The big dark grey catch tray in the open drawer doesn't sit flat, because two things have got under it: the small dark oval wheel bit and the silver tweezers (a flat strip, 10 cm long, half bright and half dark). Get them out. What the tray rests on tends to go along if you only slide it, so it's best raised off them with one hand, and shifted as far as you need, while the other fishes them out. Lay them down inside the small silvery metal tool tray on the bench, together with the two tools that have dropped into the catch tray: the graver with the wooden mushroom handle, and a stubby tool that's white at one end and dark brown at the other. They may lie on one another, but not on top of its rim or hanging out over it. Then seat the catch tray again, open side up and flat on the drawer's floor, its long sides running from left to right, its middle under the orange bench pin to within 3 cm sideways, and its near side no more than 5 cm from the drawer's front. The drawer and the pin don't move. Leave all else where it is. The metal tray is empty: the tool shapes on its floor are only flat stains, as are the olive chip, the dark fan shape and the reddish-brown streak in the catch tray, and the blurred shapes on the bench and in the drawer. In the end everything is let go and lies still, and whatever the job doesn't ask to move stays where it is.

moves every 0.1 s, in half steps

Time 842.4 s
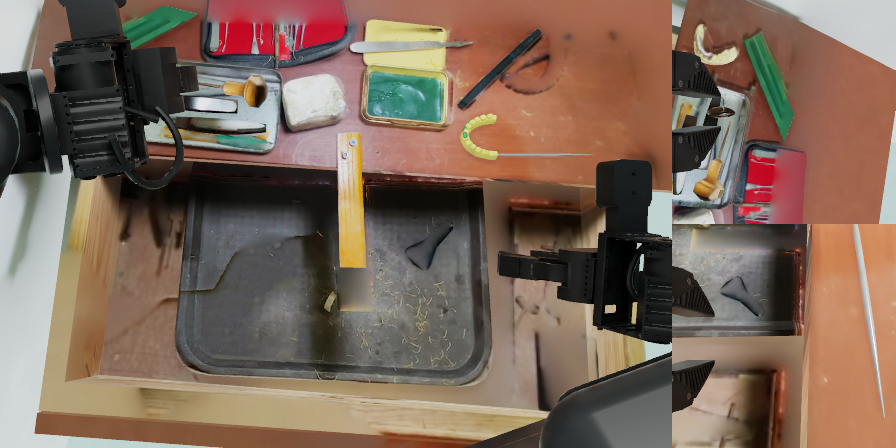C584 R571743257470594512595530503042e666650228 L464700302497596527599500512028e429636212

R496498499
hold
hold
hold
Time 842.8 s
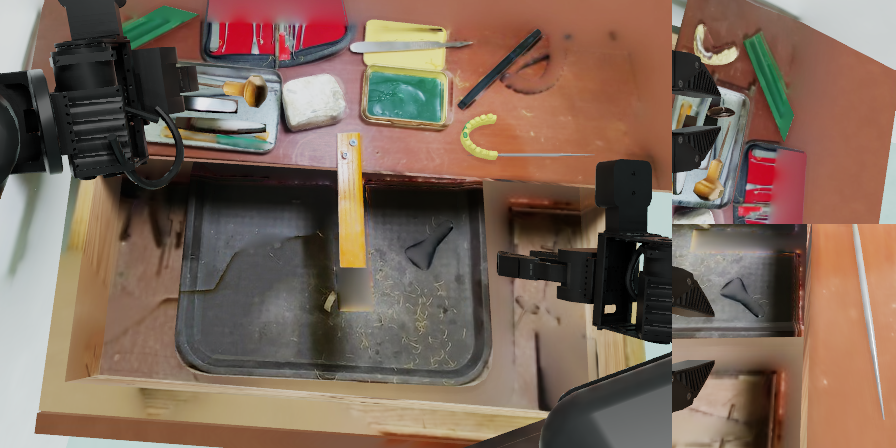C584 R570743257469594512595530503042e666650228 L464700302497596527599500512028e429636212

hold
hold
hold
hold
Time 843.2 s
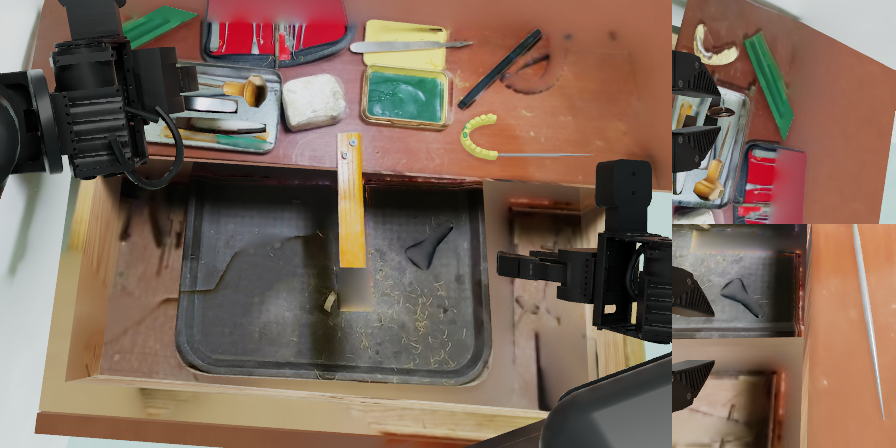C584 R570743257469594512595531503042e666650228 L464700302497596527599500512028e429636212

hold
hold
hold
hold
